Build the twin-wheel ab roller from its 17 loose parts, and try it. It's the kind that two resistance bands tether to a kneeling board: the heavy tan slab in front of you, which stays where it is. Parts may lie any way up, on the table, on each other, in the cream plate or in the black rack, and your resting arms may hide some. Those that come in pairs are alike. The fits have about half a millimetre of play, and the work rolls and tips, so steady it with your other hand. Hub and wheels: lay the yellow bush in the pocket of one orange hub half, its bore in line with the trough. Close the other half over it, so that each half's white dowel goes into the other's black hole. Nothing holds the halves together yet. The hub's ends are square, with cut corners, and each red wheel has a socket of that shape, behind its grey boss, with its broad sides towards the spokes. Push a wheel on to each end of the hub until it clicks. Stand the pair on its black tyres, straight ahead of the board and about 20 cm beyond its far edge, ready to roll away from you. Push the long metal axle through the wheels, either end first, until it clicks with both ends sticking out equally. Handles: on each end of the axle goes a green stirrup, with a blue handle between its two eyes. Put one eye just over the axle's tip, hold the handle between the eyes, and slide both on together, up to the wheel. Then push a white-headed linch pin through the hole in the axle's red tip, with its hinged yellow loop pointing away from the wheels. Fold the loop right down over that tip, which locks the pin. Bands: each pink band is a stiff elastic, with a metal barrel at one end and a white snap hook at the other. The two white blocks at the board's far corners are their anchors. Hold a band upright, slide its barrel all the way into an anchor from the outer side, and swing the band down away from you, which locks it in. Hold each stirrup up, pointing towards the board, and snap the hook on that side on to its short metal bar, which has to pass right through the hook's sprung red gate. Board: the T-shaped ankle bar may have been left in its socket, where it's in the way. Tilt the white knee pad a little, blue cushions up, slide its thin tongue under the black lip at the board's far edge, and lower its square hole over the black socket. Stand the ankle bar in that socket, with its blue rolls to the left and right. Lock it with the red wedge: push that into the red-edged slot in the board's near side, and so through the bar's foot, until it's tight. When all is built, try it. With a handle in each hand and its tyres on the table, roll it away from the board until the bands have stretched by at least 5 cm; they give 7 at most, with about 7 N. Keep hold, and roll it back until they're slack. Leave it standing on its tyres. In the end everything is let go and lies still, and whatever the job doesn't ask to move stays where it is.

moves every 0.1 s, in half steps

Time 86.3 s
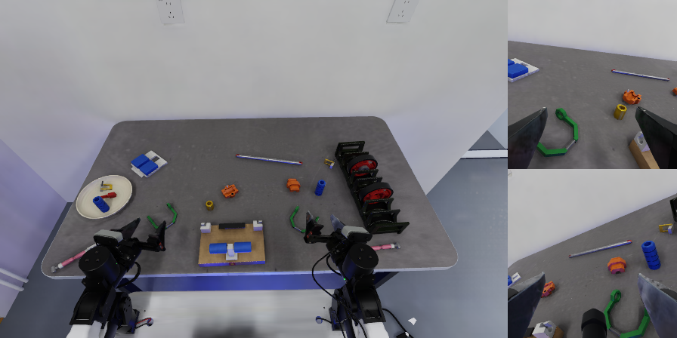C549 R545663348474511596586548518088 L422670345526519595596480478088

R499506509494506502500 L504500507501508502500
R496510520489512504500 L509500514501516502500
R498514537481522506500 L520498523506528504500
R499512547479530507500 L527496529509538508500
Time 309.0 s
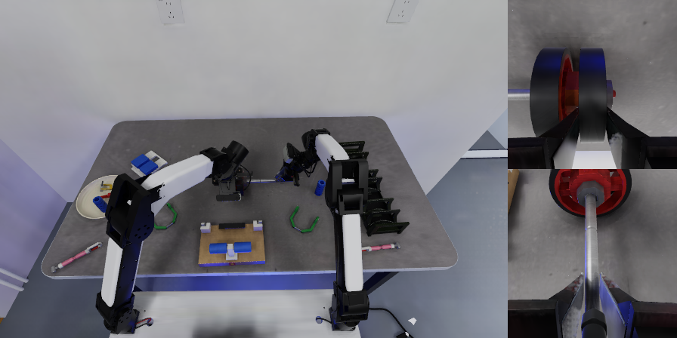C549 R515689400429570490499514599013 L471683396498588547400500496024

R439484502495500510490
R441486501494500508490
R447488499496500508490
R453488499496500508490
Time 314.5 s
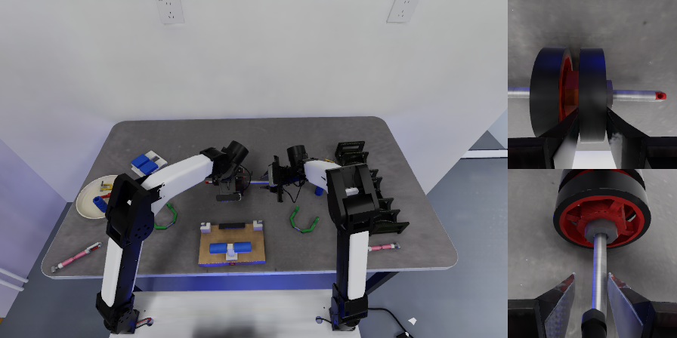C549 R501691397426564520495465594029 L471683396498588547400500496024

R508494516537504496500
R508494516524504496500
R510494516513504495500
R509494514509506495500
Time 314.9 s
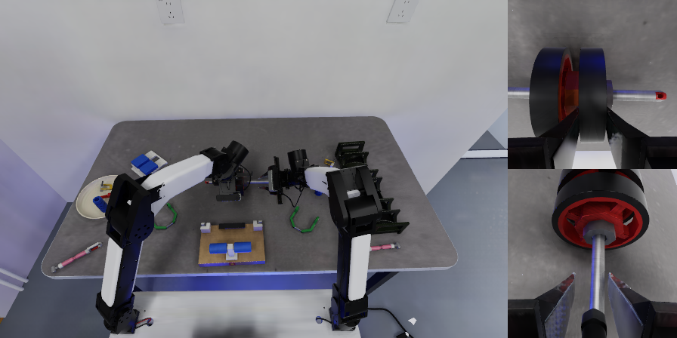C549 R501690397425560528494453588029 L471683396498588547400500496024

R510496511507506496500
R510496511505506496500
R510496511504506494500
R510496511504506494500
R510498511504506494500
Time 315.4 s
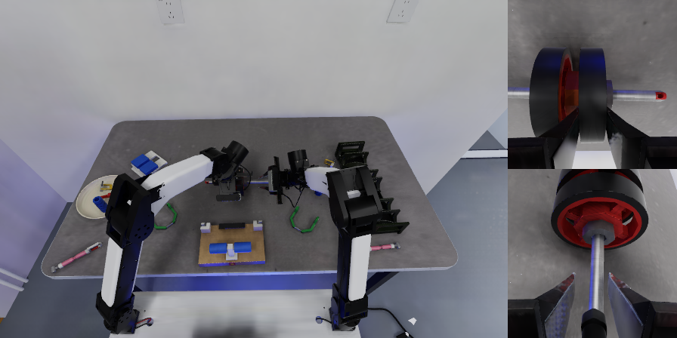C549 R501690397425560529495452587029 L471683396498588547400500496024

R510498511503506497500
R510498511503506497500
R510496511505504496500
R510496509503504497500
R510498509503504497500
R510498509503506497500
R510498509503504497500
R510498511502504495500
R509496514503504497500
R510498511503506497470
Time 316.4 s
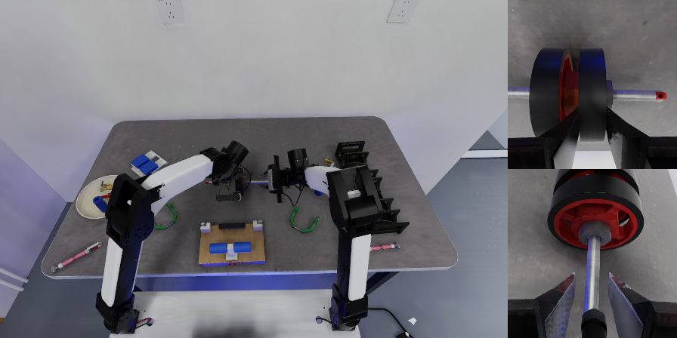C549 R500689398425560529494451587022 L471683396498588547400500496024

R510500509502506495470
R510500509502506495485
R511502507502506495489
R511502509502506495489
R510502509502506495489
R511502509502506495490
R511502509502506495490
R511502509502506495490
R511502509502506495490
R511502509502506495490
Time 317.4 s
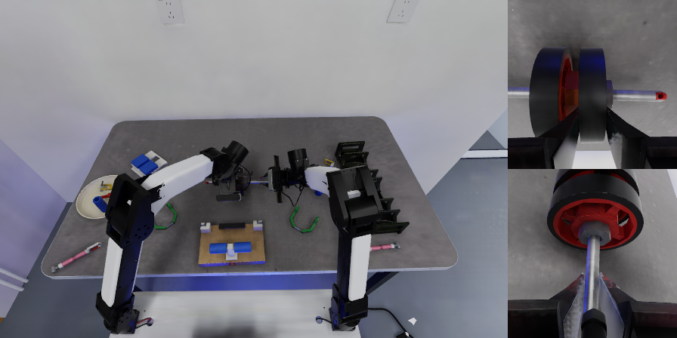C549 R500689398425560529495451587012 L471683396498588547400500496024

R510502509501504496490
R509502508501504496490
R509502508
R509502508
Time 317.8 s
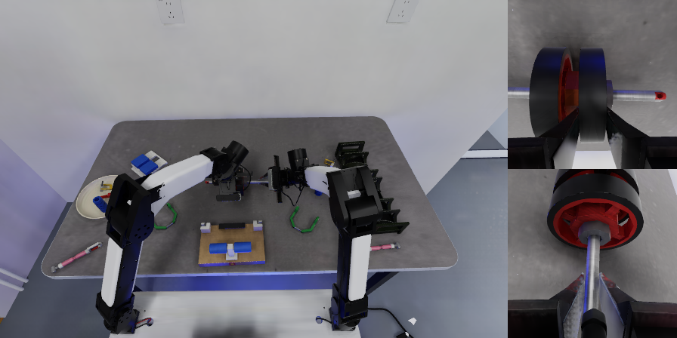C549 R501689398426560529495451587012 L471683396498588547400500496024

R509502508
R509502508
R509502508
R509502508
R509502508
R506502506
R506502506
R506502506
R506502504
R506500504
R506502504
R506502504
R506500504
R506502504
R506502504
R506502504
R503500503493502498490
R499500503482500498490
R494502500470500500490
R490502495462498500490
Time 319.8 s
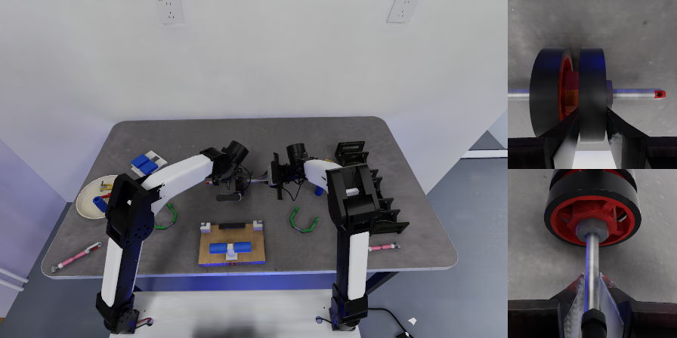C549 R501689399427564524494459591011 L471683396498588547400500496024

R485502493456498502490
R482502491454498503490
R477502489453498504490
R473500488453498504490
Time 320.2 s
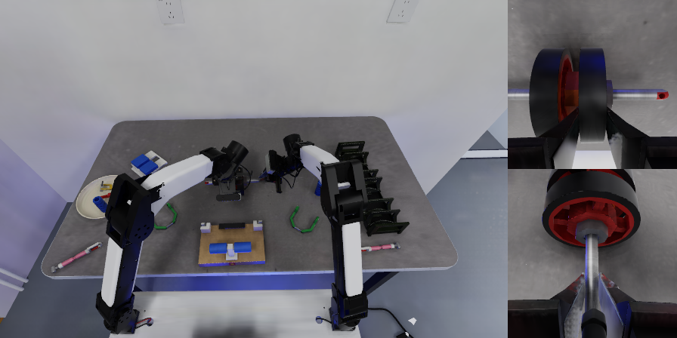C549 R500689401429570504494488599011 L471683396498588547400501495024

R470500487453498504490
R468500488455498505490
R472500486470498506490
R470500485479498507490
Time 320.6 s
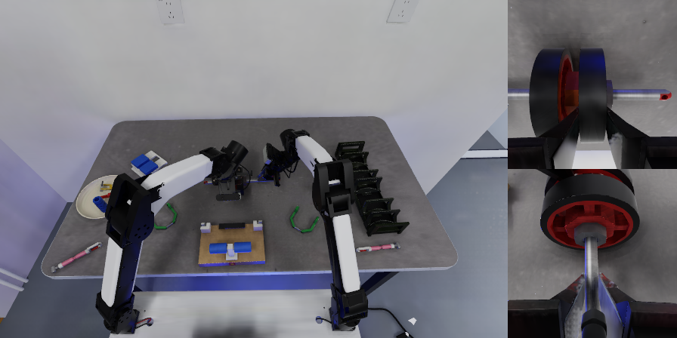C549 R499689401430571490496509599011 L471683396498588547400501495024

R464500487479496507490
R464498487480496509490
R464500487482496510490
R461500486484496510490
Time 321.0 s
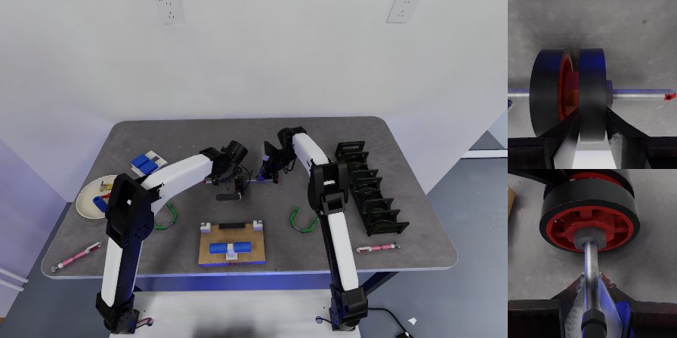C549 R498689401431571485496518598010 L471683396498588547400501495024

R466498486489496510490
R468500486493496511490
R472500486495496510490
R473500488495496510490
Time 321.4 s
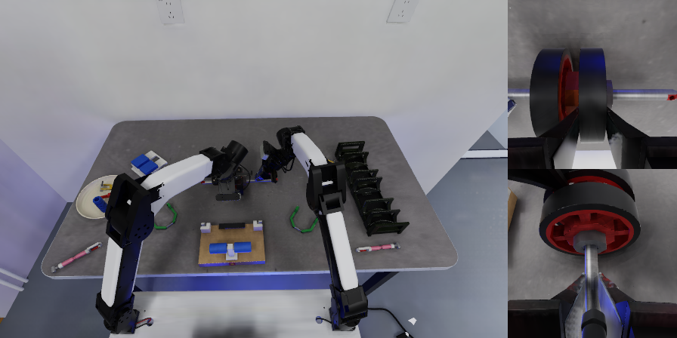C549 R496689401430570483496520598010 L471683396498588547400500496024

R473500488497496510490
R473500488495496510490
R473500488495496510490
R473500488495496510490
R473500488497496510490
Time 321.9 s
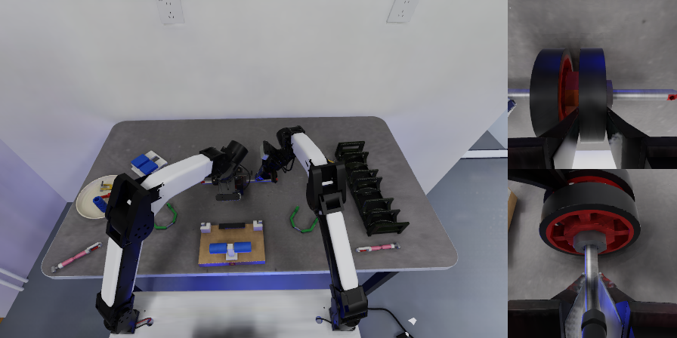C549 R496689401430570483496520598010 L471683396498588547400500496024

R473500488497496510490
R473500488496496508490
R473500488496496508490
R473500488494496508490
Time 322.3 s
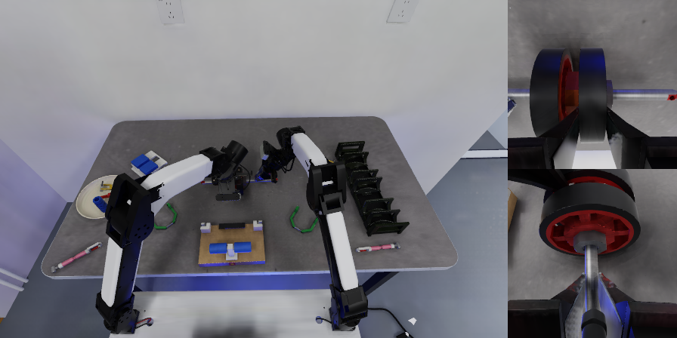C549 R496689401430570483496520598010 L471683396498588547400500496024

R473500488496496508490
R475500488497496510490
R475500488497496510490
R475500488496496508490
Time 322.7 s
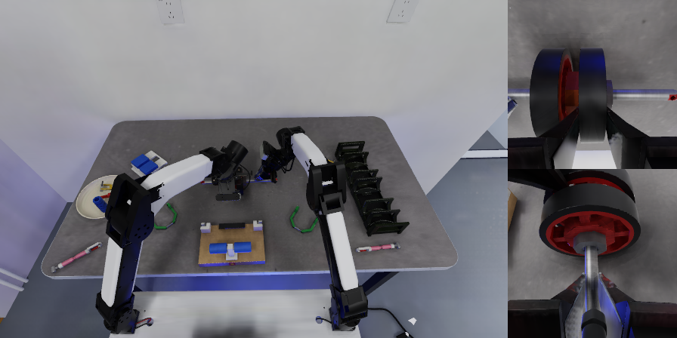C549 R496689401430569483496520598010 L471683396498588547400500496024

R475500488494496508490
R475500488494496508490
R475500488494496508490
R476500487496496508490
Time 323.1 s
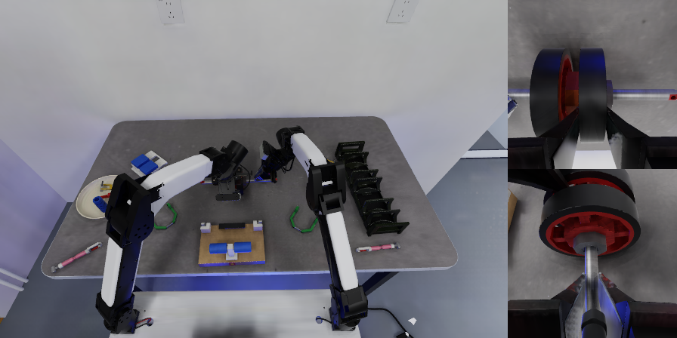C549 R496689401430569483496520598010 L471683396498588547400500496024

R476500487496496508490
R477500489496496508490
R477500489496496508490
R482500491496496506490
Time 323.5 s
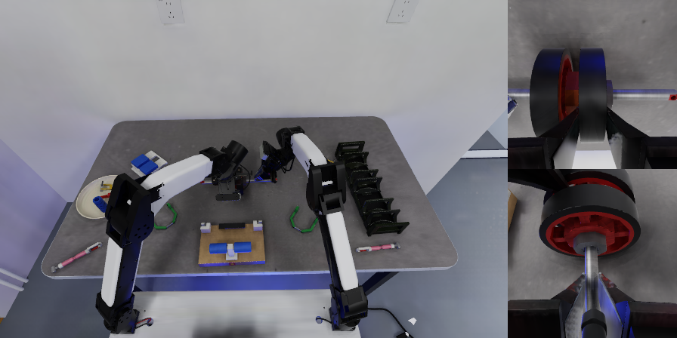C549 R496689401430569483496520598010 L471683396498588547400500496024

R487500494498498505490
R492502494499498503490
R497502497498500501490
R497502499
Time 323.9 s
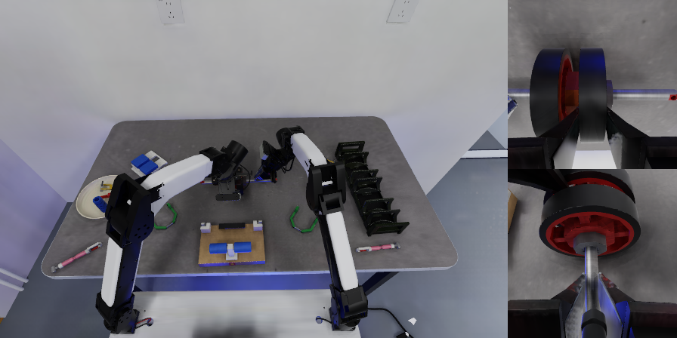C549 R496689401430569483496520598005 L471683396498588547400500495024

R497502497
R496506495
R491506492
R491504492
